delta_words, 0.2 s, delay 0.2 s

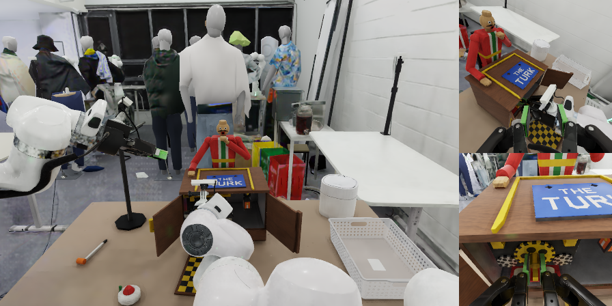R -81 499 856, -2 34 94, 100 0 3, 16. L -192 269 761, 83 44 34, 50 -32 -80, 42. Camera 623, 0 33 94, 100 1 0

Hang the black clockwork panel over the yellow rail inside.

R right 1 down 7 tipaway 0 close 13 L right 0 tipaway 0 close 1
